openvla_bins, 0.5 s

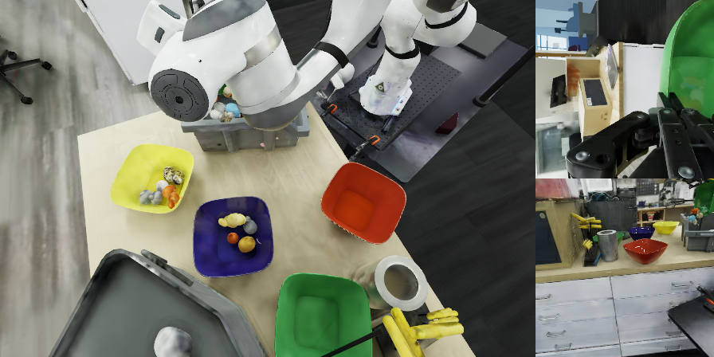R -129 -332 543, -7 -70 71, 12 70 70, 3. Camera 703, 0 -44 -90

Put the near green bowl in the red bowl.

135 152 125 161 119 133 1
